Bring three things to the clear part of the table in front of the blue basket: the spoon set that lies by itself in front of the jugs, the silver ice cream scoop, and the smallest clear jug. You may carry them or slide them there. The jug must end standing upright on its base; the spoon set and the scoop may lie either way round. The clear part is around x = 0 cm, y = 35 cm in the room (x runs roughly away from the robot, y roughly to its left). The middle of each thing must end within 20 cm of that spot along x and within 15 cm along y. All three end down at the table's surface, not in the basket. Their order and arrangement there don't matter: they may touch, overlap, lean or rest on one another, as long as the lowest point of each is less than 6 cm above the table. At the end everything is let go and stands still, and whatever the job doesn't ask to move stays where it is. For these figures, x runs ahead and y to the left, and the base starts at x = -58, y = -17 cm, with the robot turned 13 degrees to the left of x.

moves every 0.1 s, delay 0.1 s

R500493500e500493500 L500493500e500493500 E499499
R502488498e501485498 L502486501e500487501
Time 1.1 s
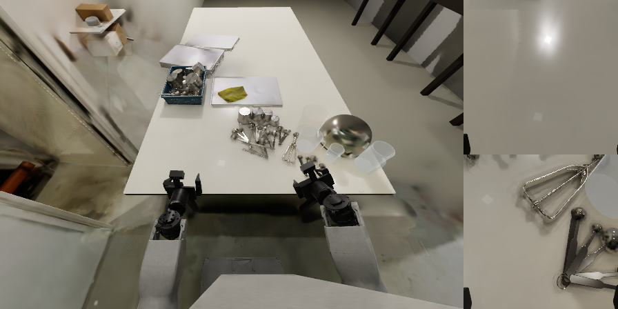C557 R576653325497562578587463533089e583644177 L456651325501536593600501499089e461640166 E500558

R502482498e501479498 L502480501e499481501
R501479498e500477499 L501478501e499478501
R501478499e500477499 L501477501e499478501
R501478499e500477499 L501477501e500478501
R501478500e500477500 L501477501e500478501
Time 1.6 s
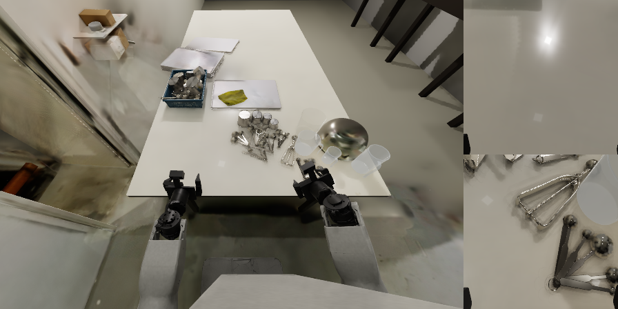C557 R574653323497562578587463532089e580645175 L454652324502536593600501498089e458642165 E500558

R500478499e500477500 L501477501e499477501
R500478499e500477500 L500477501e499477501
R501478499e500477500 L500477501e500477501
R501478500e500477500 L501477501e500477501
R500477500e500477500 L501477500e499477500
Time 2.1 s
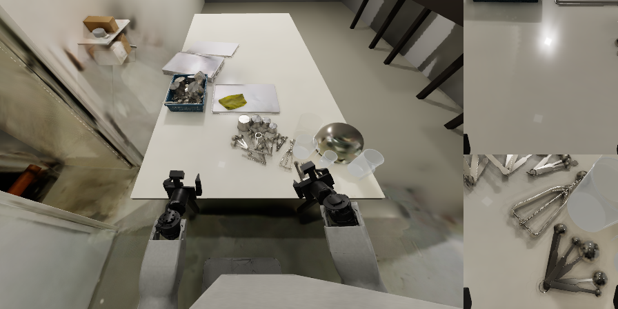C557 R574653324496562578587463534089e583645176 L454652323500536593600501500089e461642164 E500558

R500477500e501477500 L501477500e499477500
R501478499e501477500 L501477501e500478501
R501478499e500477499 L501477501e500478501
R501478500e500477500 L501477501e499478501
R500477500e500477500 L501478501e500477501
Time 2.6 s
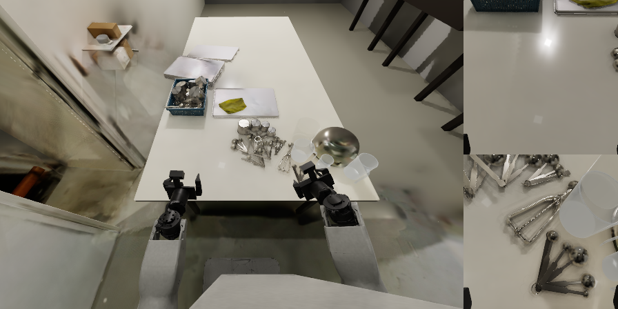C557 R572654319497562578587463532089e578645171 L451652320501536593600501498089e456642161 E500558

R500477499e500477500 L501477501e500477501
R501478499e500477499 L501477501e499477501
R501478500e500477500 L501477501e499478501
R500478500e500477500 L501477500e499477501
R500477500e500477500 L501477500e500477500
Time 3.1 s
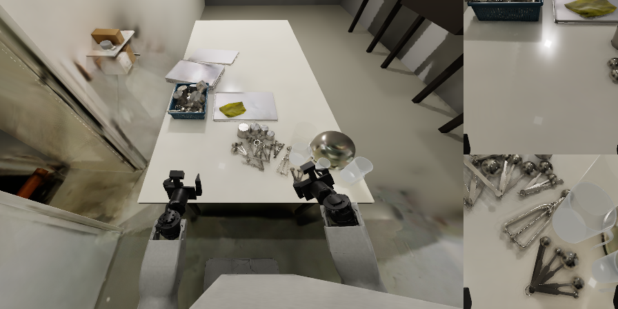C557 R571653324497562578587463532089e578645175 L451652324501536593600501498089e455642165 E500558

R501477499e500477499 L501477501e500478501
R501478499e500477499 L501477501e499478501
R501478499e500477499 L500477501e499478501
R501478500e500477500 L500478501e500477501
R500478500e500477500 L501478501e500477501
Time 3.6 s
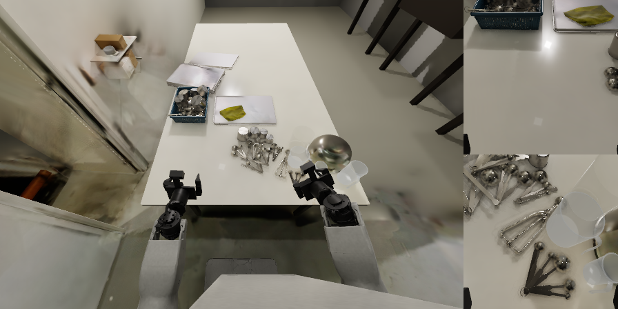C558 R573656320496562578587463534089e581648172 L452655319500536593600501500089e459645160 E500558

R500478499e500477500 L501477501e499477501
R501478499e500477499 L501477501e500478501
R501477500e500477500 L501477501e500478501
R501477500e501477500 L501477500e499477500
R500478499e501477499 L501477500e499477500
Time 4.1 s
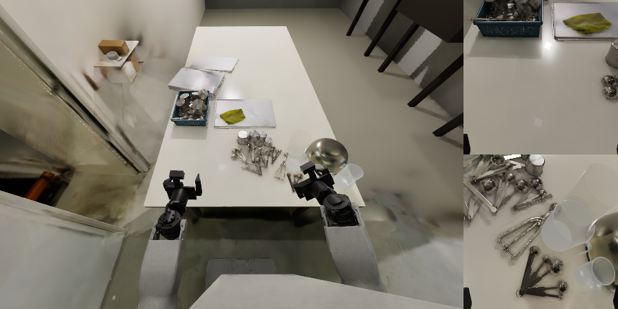C557 R574653322497562578587463532089e581645174 L454651323501536593600501498089e458641164 E500558

R500478499e500477499 L501477501e500478501
R501478500e500477500 L501477501e500478501
R501478500e500477500 L501477501e499478501
R501478499e500477499 L501477501e499477501
R501477499e500477499 L501477501e500477501
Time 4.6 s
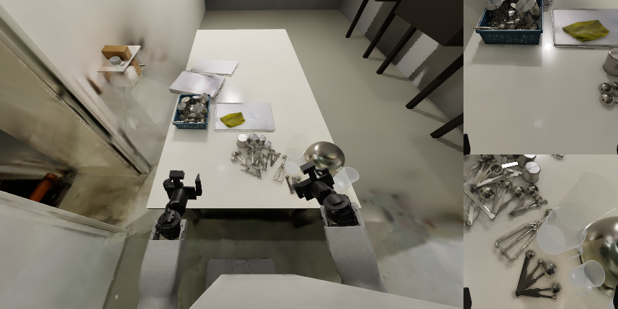C557 R574654322497562578587463533089e581646174 L453652323501536593600501499089e459643164 E500558

R501483499e500483500 L501483501e500483501
R500491500e500490500 L501490501e499490501
R500497500e500495500 L501496501e499496500
Re500497500 L501498500e500497500
Re500497499 Le500498500
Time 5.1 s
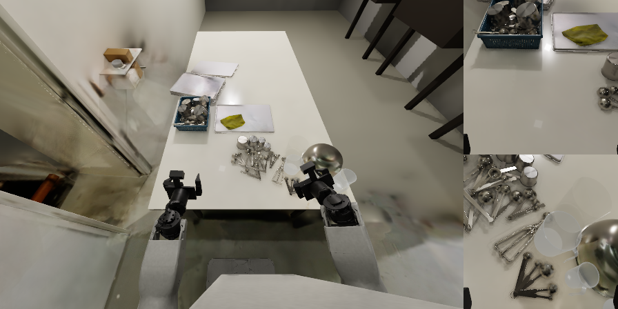C557 R577656321497562578587463533089e584647174 L456654322501536593600501499089e462644163 E500558

Re500497499 Le500498501
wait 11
R500498500
R500498500
R500499501e500498501
R499501504500500502500e501499502
R497504508501501503500e503500505
R495507512502502504500e504500508
R493510515502502506500e505501511
R493513518501502507500e506502514
R495515521501503508500e507502518
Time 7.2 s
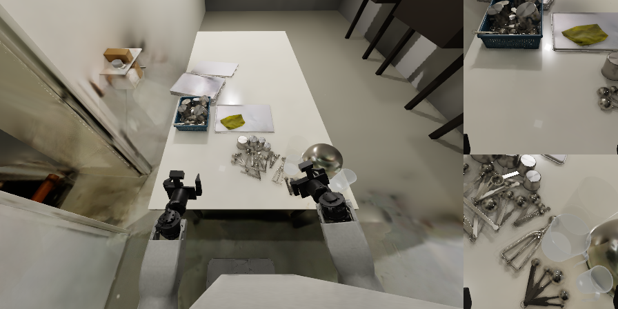C557 R575660326495561579591470529089e585648177 L456654322501536593600501499089e462644163 E500558

R495517523501505509500e508502520
R497520524500507509500e509502521
R498524524499507509500e510502523
R501526524498509509500e510501524
R505529522496511509500e511501525
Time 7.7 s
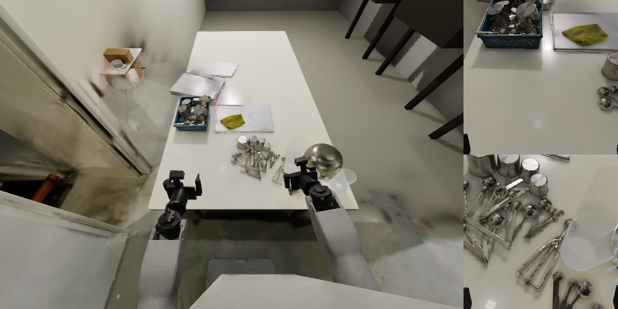C557 R573672336494561579598487518089e589650186 L456654322501536593600501499089e462644163 E500558

R507532520495511509500e511500525
R510534518494513509500e511499525
R514537515492514508500e511499526
R514538511490514507500e511498526
R517538508489515506500e511497526
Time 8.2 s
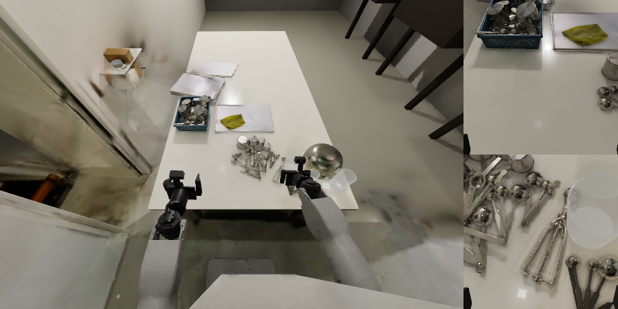C557 R576692343501571571600505494089e594651198 L456654322501536593600501499089e462644163 E500558

R519537504488515505500e511497525
R520536500488515504500e511496524
R520534497487514503500e510496522
R519531494487513502500e509495522
R519528493487513501500e509495520
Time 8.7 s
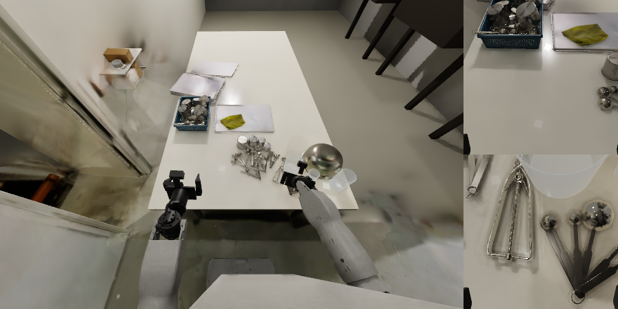C557 R586714341511587548593508464089e599650209 L456654322501536593600501499089e462644163 E500558

R517524492488512501500e508495518
R516519492489510501500e507495516
R514514492491508501500e506495513
R512511493493507500500e505496510
R509507494494505500500e504496507
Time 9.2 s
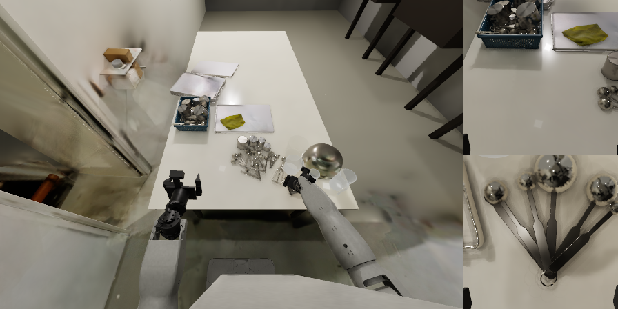C557 R592724336515594530586502449089e601649216 L456654322501536593600501499089e462644163 E500558

R504503497497503500500e502497505
R502500500e501498502
hold
hold
R501498500
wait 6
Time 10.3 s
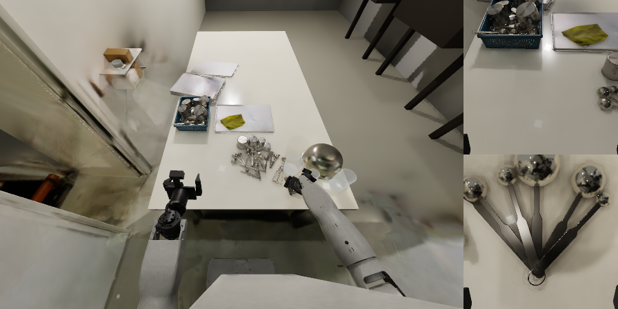C557 R593726335516595525584500446089e602648219 L456654322501536593600501499089e462644163 E500558

hold
R500507503495500503500
R501515505491500506500
R502522510488500508500
R500524514487501509500
R498523512491501507500
R497518510496500504500e502491527
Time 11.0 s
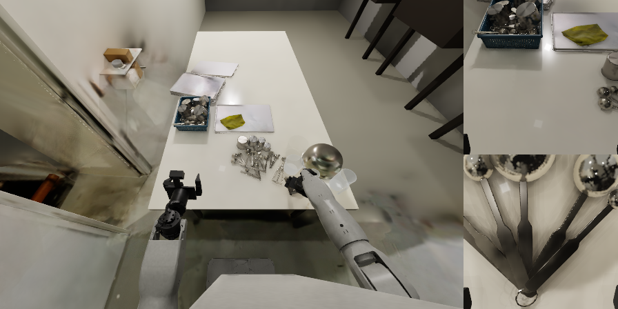C557 R596738338506600506583499444089e600646231 L456654322501536593600501499089e462644163 E500558

R497513505e508492516
R499510503
R507508501
R505507501
R501502502501500500460
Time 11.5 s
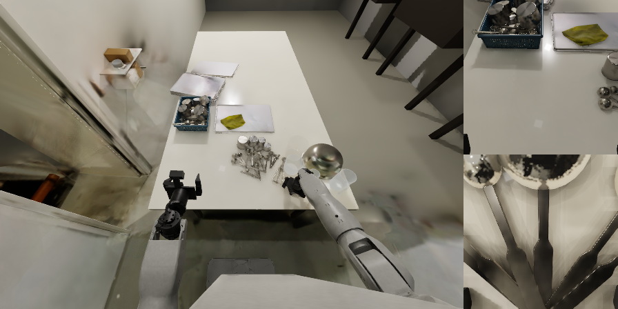C557 R593744338503600504584500446089e600645237 L456654322501536593600501499089e462644163 E500558

R501501502501501500460e504496503
R502500499500501499460e504496502
R503499499499500499460
R504500498499500499461
R503500499499500499477
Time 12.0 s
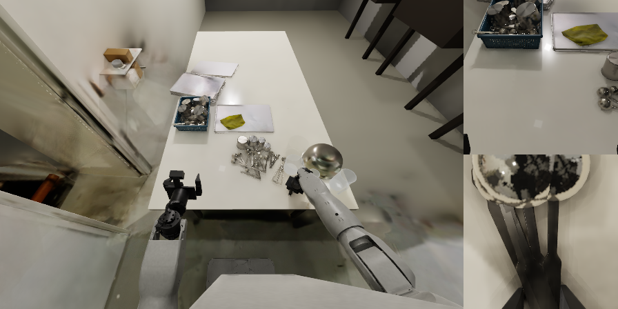C557 R593744340503600506584501445013e601644238 L456654322501536593600501499089e462644163 E500558

R501500499500500500487
R501499499500500500487
R500499499500500500487
R500491499502500498490
R500482499505500497490
R497473491508500494490
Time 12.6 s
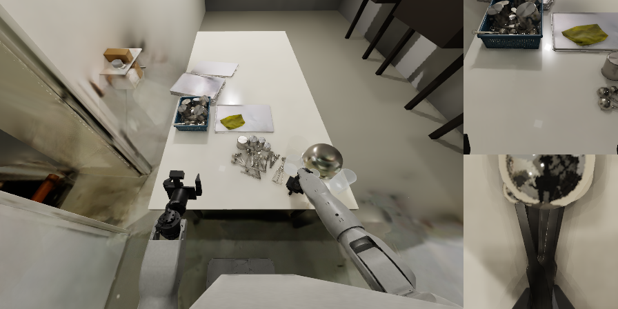C557 R594743339505600506583500445013e601644236 L456654322501536593600501499089e462644163 E500558

R492466490511500494490
R488458487514499493490e519501457
R487454484515499492490e502506450
R493459488512499493490
R491467490509501495490
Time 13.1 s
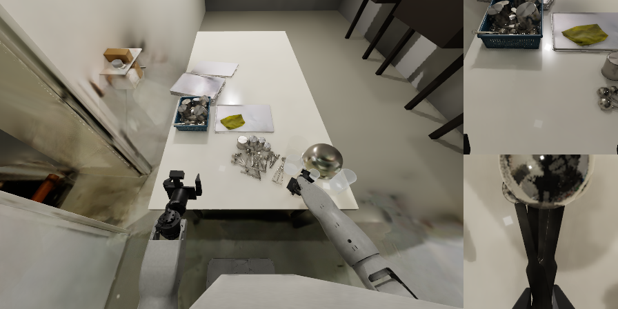C557 R595723333522593529583498444013e605647217 L456654322501536593600501499089e462644163 E500558

R483485492504500500490e470509478
R480495496501499503490
R488496501
R501494504
R502493505
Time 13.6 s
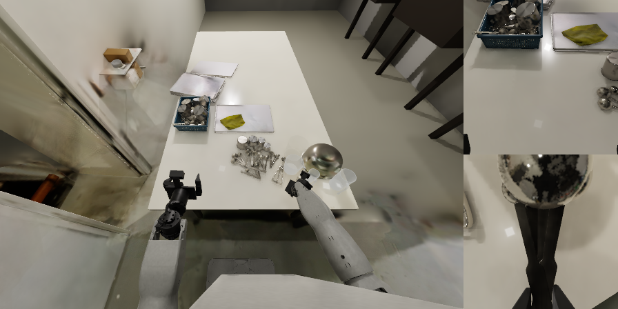C557 R589722330521593531583499445013e597650209 L456654322501536593600501499089e462644163 E500558

R499494504
R498494504
R499494504
R499496503
R499497502
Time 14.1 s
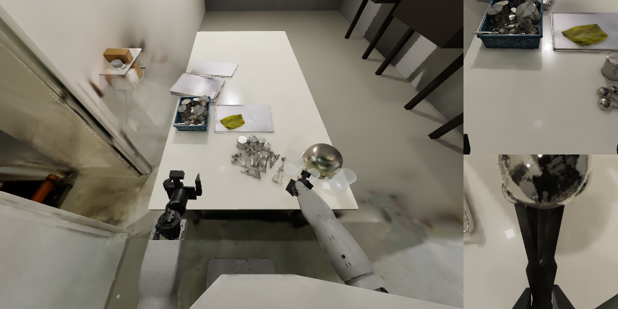C557 R590721331521592532583500445013e597650209 L456654322501536593600501499089e462644163 E500558

R499498500
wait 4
B504503506
B507506512
B511509516
B514512518
B515512519
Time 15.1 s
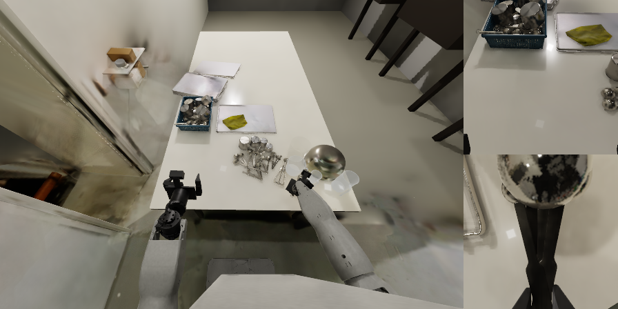C557 R588719333522592532583500444013e595648211 L454652324501536593600501499089e459642165 E500558

B515513518
B515513518
B515513518
B515513518
B515512518
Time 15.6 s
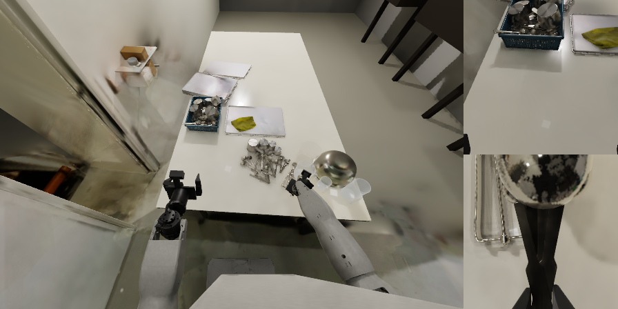C557 R587719335521592532584500446013e597649213 L454653323500536593600501500089e461643164 E500558

B515512519
B515512519
B515512518
B515513518
B515513518
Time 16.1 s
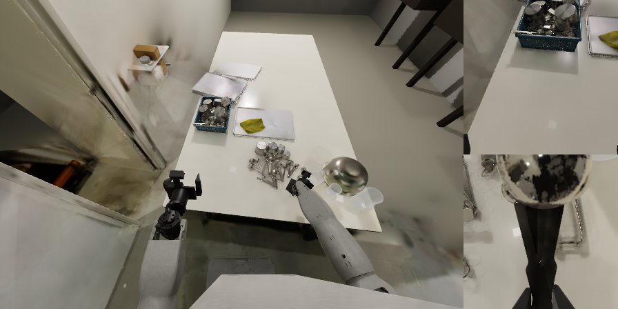C556 R592715342521592532584500445013e601645220 L459649331500536593600501500089e465639172 E500558

B515513518
B515512518
B515512518
B515512518
B515512519
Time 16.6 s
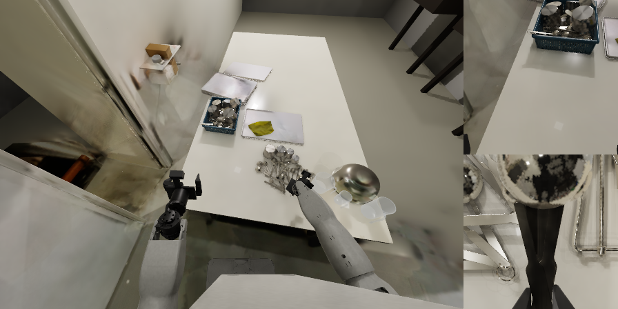C557 R589716334521592532584500445013e598646212 L456650323500536593600501500089e463640164 E500558

B515513519
B515513519
B515513518
B515512518
B515512518
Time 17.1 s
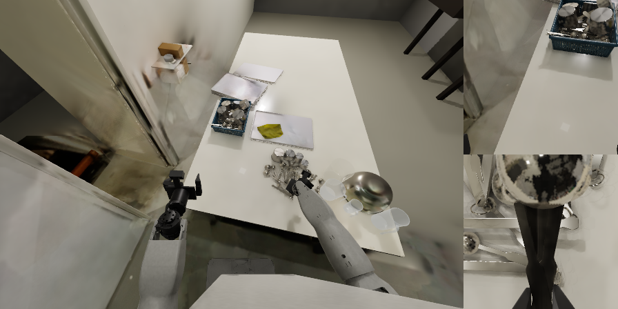C557 R585719333522592532583500444013e592648211 L452652325502536593600501498089e456643166 E500558

B515512518
B515512518
B515512518
B515512518
B515512518
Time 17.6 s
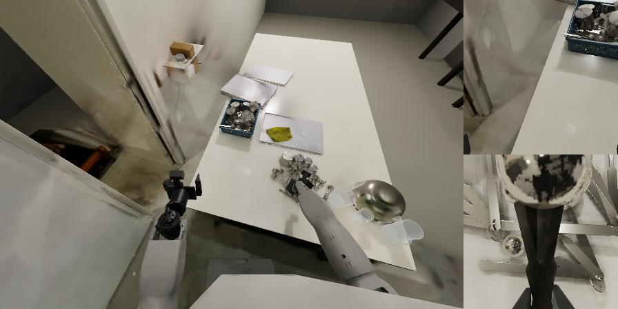C556 R584720339521592532583500445013e592649217 L451653329500536593600501499089e457643170 E500558

B515512519
B515512518
B515513518
B515513518
B512509513
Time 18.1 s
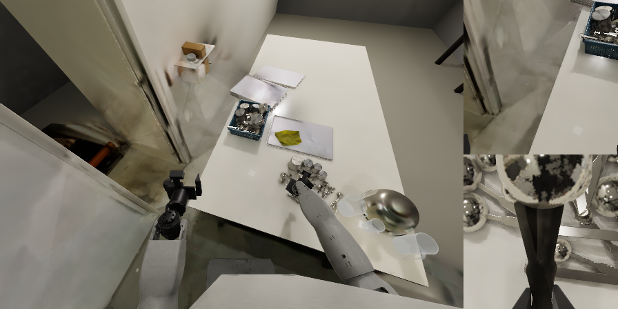C557 R586721333521592532584500446013e596651211 L453655322499536593600501500089e461645163 E500558

B508506507
B504503503
hold
hold
hold
